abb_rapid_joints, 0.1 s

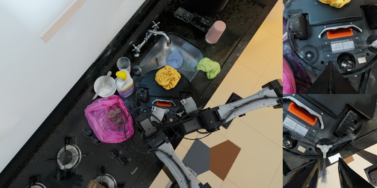R joints 58 91 67 -66 19 82, 195 -46 270, 28 -16 -94, -42 -91 3, 39. L joints -19 91 56 -28 27 41, 314 60 253, 23 -55 -80, -92 -40 1, 0. Camera 297 198 1135, 16 -21 -96, -79 -61 0
T_ROB_R: MoveAbsJ [57.5,90.8,67.5,-65.6,19.1,82.0], vmax, fine, tool0;
T_ROB_R: g_MoveTo 38.7;
T_ROB_L: MoveAbsJ [-19.2,90.9,55.9,-28.3,26.6,40.7], vmax, fine, tool0;
T_ROB_L: g_MoveTo 0.0;

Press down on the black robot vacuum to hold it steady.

T_ROB_R: MoveAbsJ [58.8,92.1,68.9,-66.1,21.5,85.0], vmax, fine, tool0;
T_ROB_R: g_MoveTo 39.6;
